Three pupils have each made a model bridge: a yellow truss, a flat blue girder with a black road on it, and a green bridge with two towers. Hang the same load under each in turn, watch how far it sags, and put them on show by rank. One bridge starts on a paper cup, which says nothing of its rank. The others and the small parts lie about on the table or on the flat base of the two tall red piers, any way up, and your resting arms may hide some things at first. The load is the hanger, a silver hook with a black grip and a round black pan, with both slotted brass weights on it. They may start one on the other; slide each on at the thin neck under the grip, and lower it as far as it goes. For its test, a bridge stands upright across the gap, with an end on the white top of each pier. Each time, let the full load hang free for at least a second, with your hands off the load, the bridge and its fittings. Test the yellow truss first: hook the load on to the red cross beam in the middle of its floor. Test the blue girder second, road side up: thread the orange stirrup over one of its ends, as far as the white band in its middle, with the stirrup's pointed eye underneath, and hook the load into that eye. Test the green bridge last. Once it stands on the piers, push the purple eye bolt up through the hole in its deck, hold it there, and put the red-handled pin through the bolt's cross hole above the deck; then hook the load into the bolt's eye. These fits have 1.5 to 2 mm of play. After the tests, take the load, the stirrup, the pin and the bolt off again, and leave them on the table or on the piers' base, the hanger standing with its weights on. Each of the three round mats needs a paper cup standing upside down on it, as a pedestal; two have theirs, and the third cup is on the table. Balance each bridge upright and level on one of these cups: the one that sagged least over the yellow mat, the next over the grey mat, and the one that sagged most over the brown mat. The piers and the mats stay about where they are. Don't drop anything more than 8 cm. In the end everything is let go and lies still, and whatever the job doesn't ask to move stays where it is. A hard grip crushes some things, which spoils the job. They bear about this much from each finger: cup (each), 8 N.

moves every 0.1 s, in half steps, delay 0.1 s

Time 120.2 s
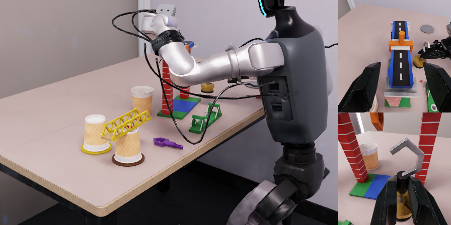C521 R531612622402514516517505599013e618615601 L508582603532543585594499465056e513581533

R401486513503498494490
R427488518503500496490
R445488519505502497490
R472490512
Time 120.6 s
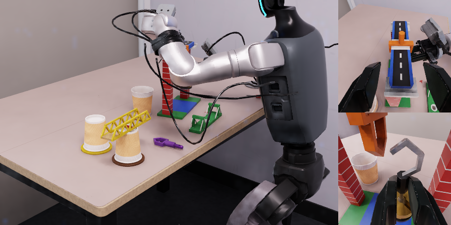C521 R515610623402518514514502599013e600616609 L508582603532543585594499465056e513581533

R487488504
R496488501501500506490
R494484499501500508490
R494482499501500508490
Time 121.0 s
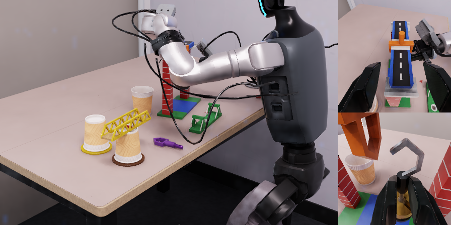C521 R513611625403520514515501599013e598615610 L508582603532543585594499465056e513581533

R496482501501500508490
R496486499501500506490
R496488499
R498492502
